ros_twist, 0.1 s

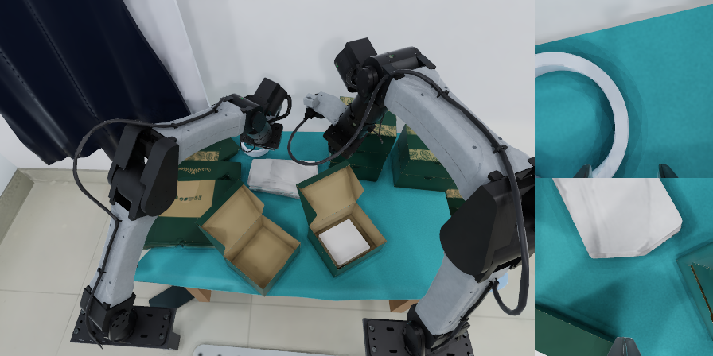R 344 -132 205, 16 25 -95, 83 -55 -1, 0. L 484 27 63, 47 -9 -88, -21 -98 -1, 29. Camera -84 -34 738, 54 6 -84, 6 -100 -4

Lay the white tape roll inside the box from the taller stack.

right_twist: {linear: {x: 0.000, y: 0.000, z: 0.000}, angular: {x: 0.00, y: 0.00, z: 0.00}}
right_gripper: {position: 0.000}
left_twist: {linear: {x: 0.024, y: -0.003, z: -0.038}, angular: {x: 0.00, y: 0.00, z: 0.00}}
left_gripper: {position: 0.030}
